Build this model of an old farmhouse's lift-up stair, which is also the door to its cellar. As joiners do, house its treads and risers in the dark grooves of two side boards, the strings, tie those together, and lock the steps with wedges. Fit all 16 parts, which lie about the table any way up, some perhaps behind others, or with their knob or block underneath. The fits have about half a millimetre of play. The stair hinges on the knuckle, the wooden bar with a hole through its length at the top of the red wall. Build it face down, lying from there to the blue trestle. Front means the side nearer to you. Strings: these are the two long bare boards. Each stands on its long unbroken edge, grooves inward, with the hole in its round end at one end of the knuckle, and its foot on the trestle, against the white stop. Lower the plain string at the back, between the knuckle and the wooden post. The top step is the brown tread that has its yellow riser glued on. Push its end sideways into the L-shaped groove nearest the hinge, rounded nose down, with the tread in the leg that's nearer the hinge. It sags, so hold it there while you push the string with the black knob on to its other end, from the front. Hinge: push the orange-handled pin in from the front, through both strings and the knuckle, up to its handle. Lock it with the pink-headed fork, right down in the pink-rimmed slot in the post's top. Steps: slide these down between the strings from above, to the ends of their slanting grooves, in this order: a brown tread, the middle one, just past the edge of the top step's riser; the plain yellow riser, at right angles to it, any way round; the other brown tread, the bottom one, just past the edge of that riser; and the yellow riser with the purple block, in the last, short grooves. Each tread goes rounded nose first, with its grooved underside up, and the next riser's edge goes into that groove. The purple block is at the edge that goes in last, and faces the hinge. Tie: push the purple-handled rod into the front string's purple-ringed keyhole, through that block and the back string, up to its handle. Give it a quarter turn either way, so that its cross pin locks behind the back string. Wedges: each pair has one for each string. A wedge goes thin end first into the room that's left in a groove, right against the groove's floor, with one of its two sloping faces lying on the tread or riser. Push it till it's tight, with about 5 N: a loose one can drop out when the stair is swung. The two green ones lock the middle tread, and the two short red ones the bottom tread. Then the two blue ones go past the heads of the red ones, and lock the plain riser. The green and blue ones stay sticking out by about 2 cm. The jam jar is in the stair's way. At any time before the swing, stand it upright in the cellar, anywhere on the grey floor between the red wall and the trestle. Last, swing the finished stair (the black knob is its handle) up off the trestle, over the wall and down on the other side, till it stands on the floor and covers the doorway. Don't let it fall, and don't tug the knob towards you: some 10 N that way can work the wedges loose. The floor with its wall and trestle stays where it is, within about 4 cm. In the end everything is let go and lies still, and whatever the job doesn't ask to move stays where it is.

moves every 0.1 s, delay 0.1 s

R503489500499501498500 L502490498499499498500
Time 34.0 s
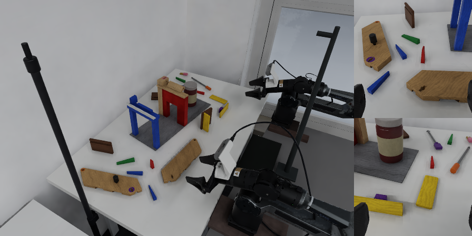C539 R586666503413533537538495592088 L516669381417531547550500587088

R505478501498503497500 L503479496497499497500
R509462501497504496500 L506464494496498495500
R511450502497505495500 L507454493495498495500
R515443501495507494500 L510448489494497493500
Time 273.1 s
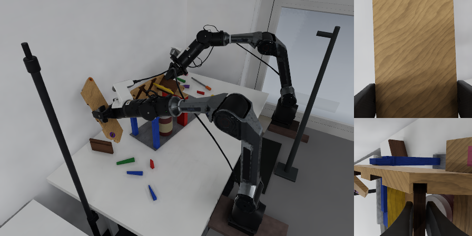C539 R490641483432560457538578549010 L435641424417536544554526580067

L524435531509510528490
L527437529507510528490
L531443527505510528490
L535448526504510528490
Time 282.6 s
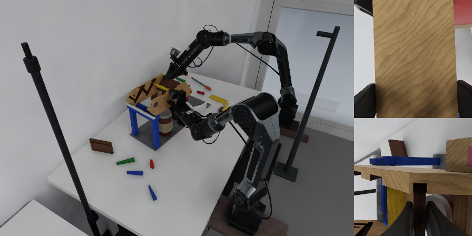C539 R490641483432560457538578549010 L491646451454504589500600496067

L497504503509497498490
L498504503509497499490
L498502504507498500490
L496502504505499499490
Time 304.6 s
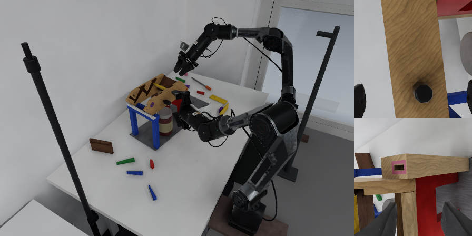C539 R502645503438574474553564556038 L495644441450515585504599485088

R511519532510505493500 L506499496491499497500
R513519531510505493500 L507500493492499497500
R516524533510505491500 L509500491491499497500
R519528539512506489500 L511499488489499496500
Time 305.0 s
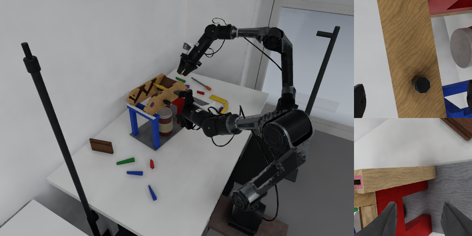C539 R506650510442580482560556557038 L497643438449523583507597478088

R514520532510504492500 L507501492491499497500
R516521531510504491500 L507502490491498495500
R519525533510503489500 L507503486491497494500
R524530537511504487500 L509503481489497493500
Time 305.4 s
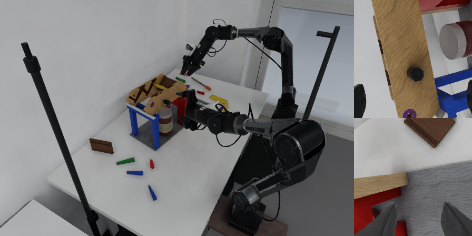C539 R511655518448585491567546559038 L500642433448531579511595470088

R519525531509503489500 L507504488491498494500
R521527530509503488500 L503507489493497492500
R525529531509503487500 L500509488495495490500
R530533536510503485500 L498510485496492488500
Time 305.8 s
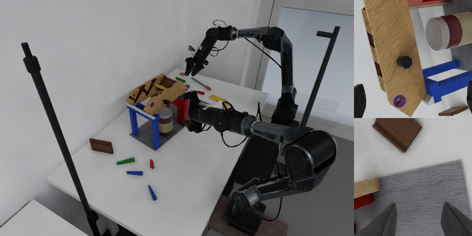C539 R517661526457590500573535559038 L502642426447541575520591465088

R524527530508502487500 L497509490496494490500
R525527528508501486500 L496509491497493489500
R529529528508501485500 L495510491498493489500
R535533531508501482500 L494511489499492487500
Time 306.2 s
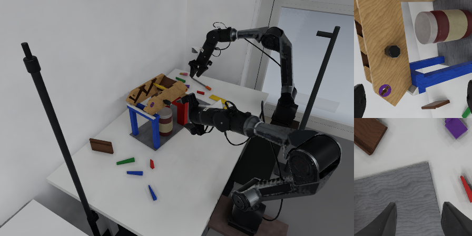C539 R524667533467594505577524559038 L502644422446546570532588466088

R529528526507501485500 L495510493499494490500
R531527526507501484500 L496510494499494489500
R535527526507501483500 L496511493499493488500
R538528528507500482500 L496511492500493486500
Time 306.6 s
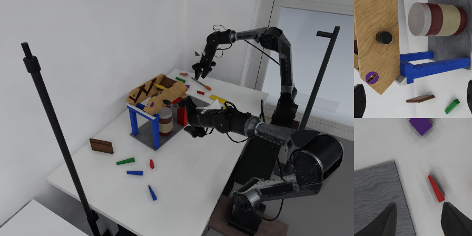C539 R532673539478597510581512558038 L501646419445551567544585472088

R542529529507500481500 L496513491501491483500
R543528529508500480500 L496513491503490481500
R534521522506500483500 L498514492504490480500
R524515516505499487500 L499514493505490479500
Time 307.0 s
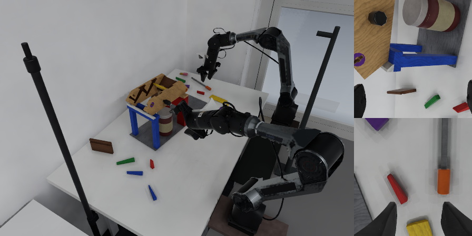C539 R540678544490599514582501557038 L500648415446555564559579481088

R516511511504499491500 L501512495505490478500
R513509510504498492500 L502511496506491478500
R513509509503498492500 L504510498507491477500
R512509510504498493500 L505510499508492477500
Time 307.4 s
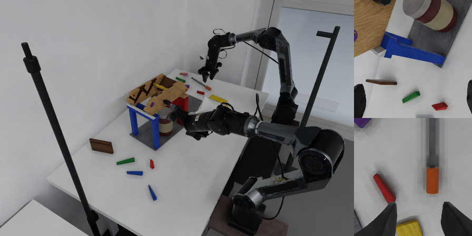C539 R542679545493599514583498556038 L500650412449559562574567498088

R512509510504498493500 L506508502509493477500
R512509509503498493500 L507507503510494476500
R512508510504498493500 L508504506512495477500
R511508510504498493500 L509502508512496477500
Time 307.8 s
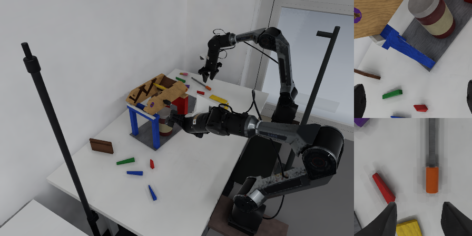C539 R542680545493599514583498556038 L501650411453560564586548518088

R511508510504498493500 L509499510513497477500
R511508510504498493500 L509497511514497477500
R511508510504498493500 L509495512516498478500
R511508510504498493500 L509494513516499479500
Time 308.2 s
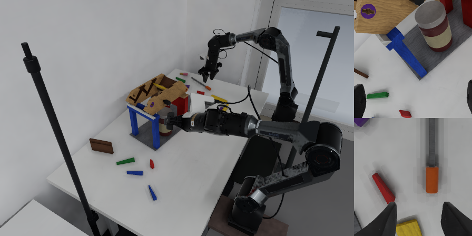C539 R542680545493599514583498556038 L501648411455557569589533531088

R511508510504498493500 L509495514513502482500
R510507509503498494500 L510496514510504485500
R508505506502499495500 L510497514509505487500
R506503503501500497500 L511496514509505488500
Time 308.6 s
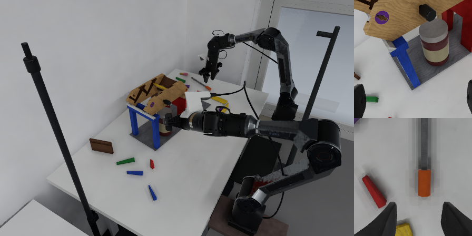C539 R544681547497599517582493557038 L501644413457552573590518541088

R504501502 L511496514510505487500
R504501502 L511495514510506488500
R504501502 L511497514508506489500
R504501502 L512499514506507491500
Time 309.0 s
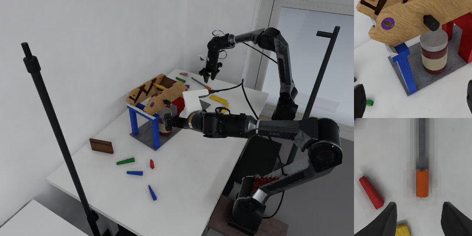C539 R544681547497599517582493557038 L501642413456548576589510545088

R504501501 L512501514504508492500
R504501502 L512502513503508492500
R503501501 L512502513503508492500
R503501501 L512503513503508492500
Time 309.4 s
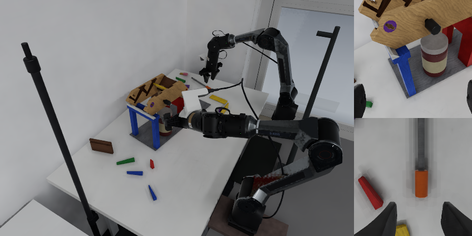C539 R544681547497598517582492557038 L500641413456548576589509545088

R503501501 L512503513503509492500
R503501501 L512503513503509492500
R503501501 L513504514503509492500
R503501501 L513503514503509493500
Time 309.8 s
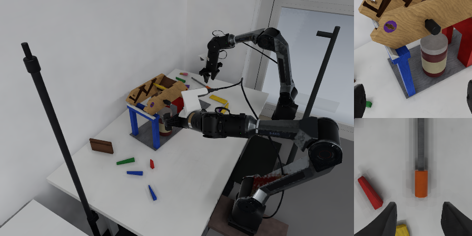C539 R544681547497599517582492557038 L500641413457548576589509545088

R503501501 L513503514503509493500
R502501501 L512503513503508493500
R502500500 L512504513502508493500
L512504513502508493500
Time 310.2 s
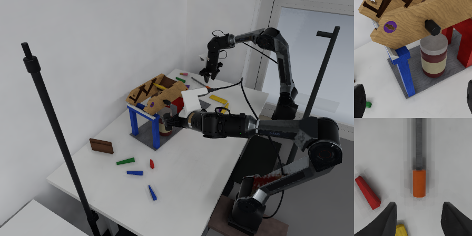C539 R545682547499598517582491557038 L500641413457548576589508545088

L512504513502509493500
L512504513502509493500
L512504513502509493500
L512504513502509493500
L512503513502509493500
L512503511502508494500
L511501508502506496500
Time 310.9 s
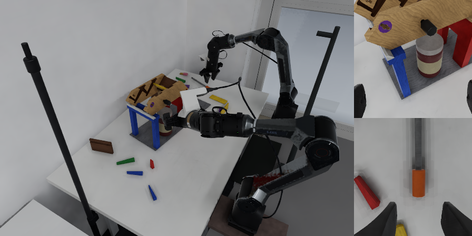C539 R545682547499598517582491557038 L501642415460549578590505543088

L510501507502505496500
L510501506502505496500
L510501506502505496500
L510502506501505496500
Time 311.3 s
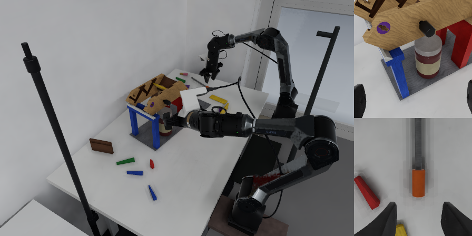C539 R545682547499598517582491557038 L501642415460548578590505543088

L510502506501505497500
L510502506501505497500
L510502506501505497500
L510502506501505497500
L510502506501505497500
L510502506501505497500
L510502506501505497500
L510502506501505497500
L509502505501505497500
L507502504501504497500
L505501503500502498500
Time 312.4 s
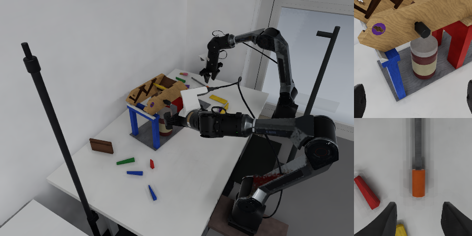C539 R545682547499598517582491557038 L503642416464548580592503540088

L502501501
L499491502507499495500
L497482503513497492500
L497482503512497493500
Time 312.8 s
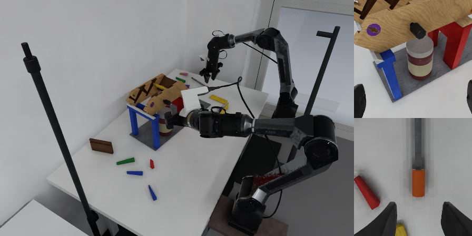C539 R545682547499598517582491557038 L503640417464546581591498541088

L498481503512498494500
L498482502512498495500
L499482501512499494500
L499484501510499495500
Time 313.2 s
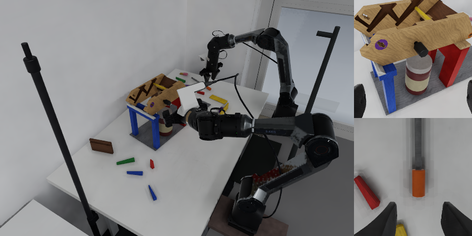C539 R545682547499598517582491557038 L501635417463537585589488544088

L500486502508500496500
L500487502508500497500
L501487502508500497500
L501488501508501497500
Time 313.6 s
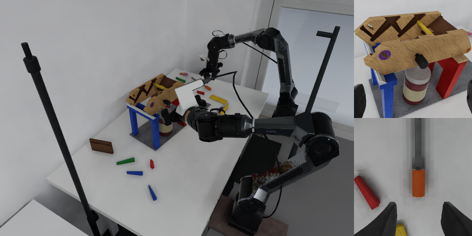C539 R545682547499598517582491557038 L501632418462533586588484545088

L501488501507501497500
L502491502506502497500
L503493503504502498500
L504495503503502498500
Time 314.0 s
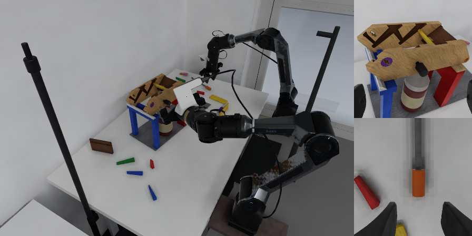C539 R545682547499598517582491557038 L500629418461529587587480545088

L504496502503502498500
L503496502502502499500
L504496502502502499500
L504496502502502499500
L504496502502502499500
L504496502502502499500
L504496502502502499500
L503496502502502499500
L503496502502502499500
L504497502502502499500
L503498502502502498500
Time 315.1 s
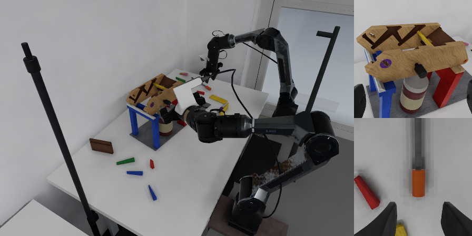C539 R545682547499598517582491557038 L500629418461529588587480545088

L503498502502502498500
L503498502
L503497502
L503497502
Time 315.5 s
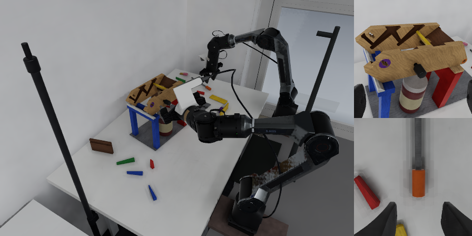C539 R545682547499598517582491557038 L500629418462529588587480544088

L502498501
L501499501
L501499501
L502499501
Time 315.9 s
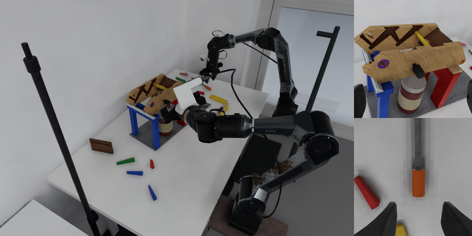C539 R545682547499598517582491557038 L500629418463528588587479544088

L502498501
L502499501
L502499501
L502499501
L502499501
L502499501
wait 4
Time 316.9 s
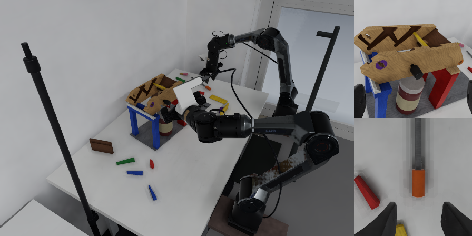C539 R545682547499598517582491557038 L501628418463528589588478543088

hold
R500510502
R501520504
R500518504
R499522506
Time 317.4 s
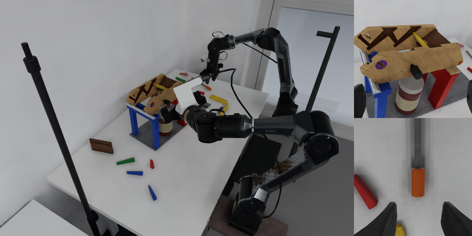C539 R546684547499599517581491557038 L501628418463528589588478543088

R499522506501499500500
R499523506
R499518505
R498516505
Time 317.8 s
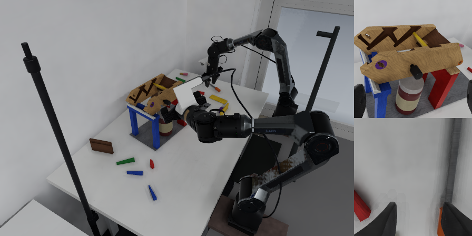C539 R546689548500598518581490558038 L501628418463528589588478543088

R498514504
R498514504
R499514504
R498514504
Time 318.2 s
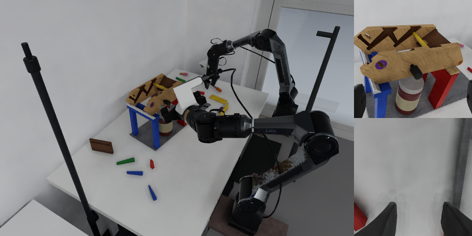C539 R546692549500598518581490558038 L501628418463528589588478543088

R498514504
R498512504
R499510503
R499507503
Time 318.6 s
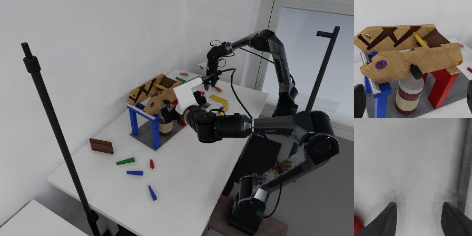C539 R546695549500598518581490558038 L501628418463528589588478543088

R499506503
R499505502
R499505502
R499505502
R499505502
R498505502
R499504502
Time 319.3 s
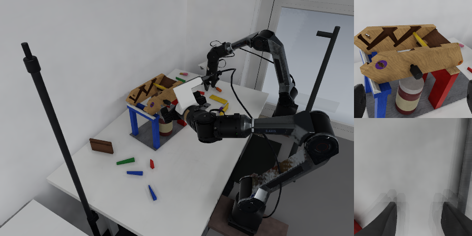C539 R546696550499598518581490558038 L501628418463528589588478543088

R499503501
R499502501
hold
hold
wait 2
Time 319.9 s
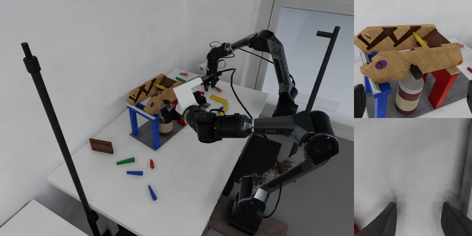C539 R546696550499598518581490558038 L501628418463528589588478543088

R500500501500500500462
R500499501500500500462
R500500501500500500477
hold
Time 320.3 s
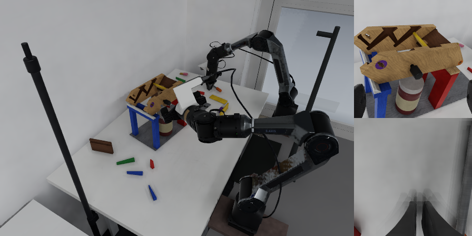C539 R546697550499598518581490558000 L501628418463528589588478543088

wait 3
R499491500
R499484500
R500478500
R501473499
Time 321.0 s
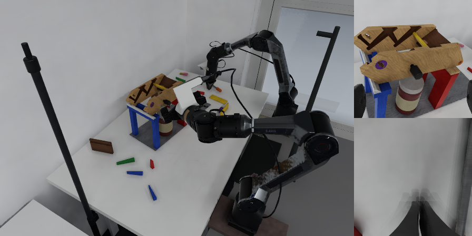C539 R546695550499598518581490558000 L501628418463528589588478543088

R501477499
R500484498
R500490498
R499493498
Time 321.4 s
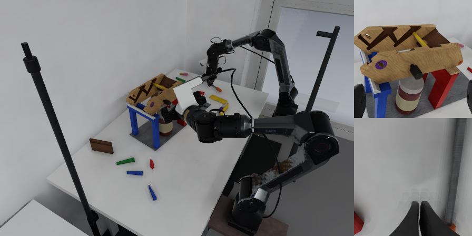C539 R546691551500598518581489558000 L501628418463528589588478543088

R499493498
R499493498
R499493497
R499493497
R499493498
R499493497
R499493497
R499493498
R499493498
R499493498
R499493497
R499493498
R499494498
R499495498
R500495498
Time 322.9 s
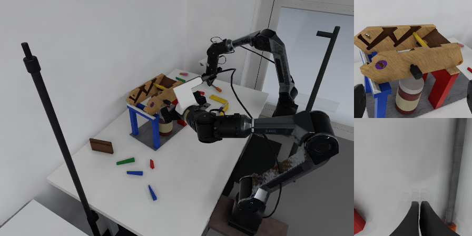C539 R546690551500598518581489558000 L501628418463528589588478543088

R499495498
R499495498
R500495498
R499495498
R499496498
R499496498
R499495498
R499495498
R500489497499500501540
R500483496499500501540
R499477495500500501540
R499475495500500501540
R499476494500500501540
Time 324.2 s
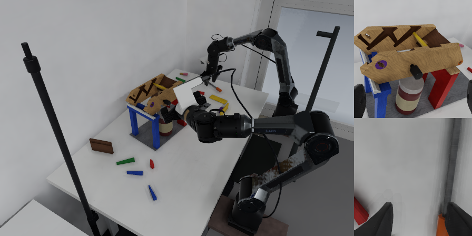C539 R546685550499598518581490558060 L501628418463528589588478543088

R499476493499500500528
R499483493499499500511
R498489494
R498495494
